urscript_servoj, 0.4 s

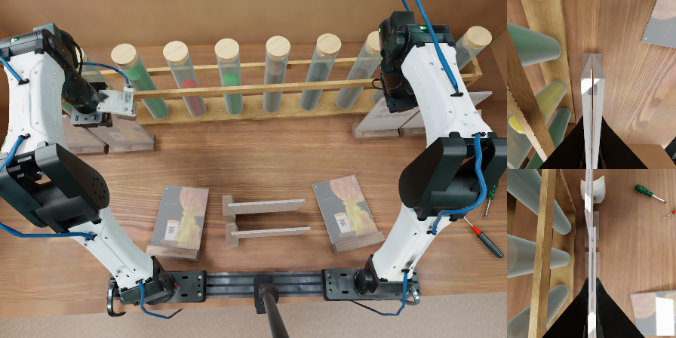R joints -1 122 112 -76 30 84, 423 -348 176, 5 -50 -87, -100 -6 -2, 6. L joints 17 123 117 -84 -1 106, 390 381 164, -1 1 -100, -100 -5 1, 6. Camera 62 27 786, 31 -1 -95, -2 -100 0
servoj([-0.0161, 2.1314, 1.9634, -1.3318, 0.5198, 1.4651]) # right
rq_move(238) # right
servoj([0.2962, 2.1480, 2.0368, -1.4677, -0.0140, 1.8428]) # left
rq_move(239) # left

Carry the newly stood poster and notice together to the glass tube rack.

servoj([-0.0197, 2.1316, 1.9606, -1.3288, 0.5252, 1.4706]) # right
rq_move(255) # right
servoj([0.2962, 2.1491, 2.0362, -1.4667, -0.0140, 1.8428]) # left
rq_move(255) # left
